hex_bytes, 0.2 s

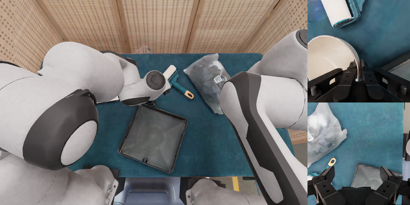R 271 550 203, -1 100 2, -11 2 -99, 85. L -39 817 345, -13 97 22, 48 25 -84, 6. Camera 865, -1 93 36, 100 1 0

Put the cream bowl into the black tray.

8008008008008008000037FD7B16997FA7FB800FF6
